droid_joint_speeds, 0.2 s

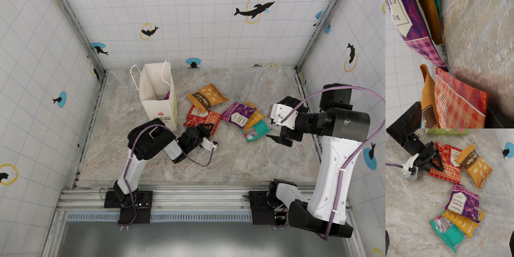R joints -13 60 91 -94 -39 -87, 182 -237 349, 49 53 -69, 87 -26 42, 96. L joints -51 125 42 63 -6 87, 334 -53 29, 69 -64 -34, -25 22 -94, 46. Camera -174 0 943, 49 3 -87, 1 -100 -3

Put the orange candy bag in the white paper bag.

[0.00, 0.00, 0.00, 0.00, 0.00, 0.00, 0.00, 0.01, 0.00, 0.00, -0.01, 0.00, 0.00, 0.51]
